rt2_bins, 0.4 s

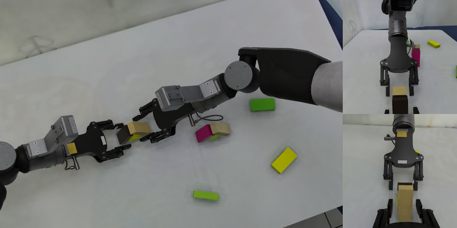R 406 20 36, 0 87 -49, 100 0 0, 43. L 404 74 30, -1 -90 -43, -100 0 0, 45. Camera 164 38 980, 25 -9 -96, -34 -94 0

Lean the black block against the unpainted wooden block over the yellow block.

0 128 120 135 128 128 128 0 127 136 134 128 128 127 2
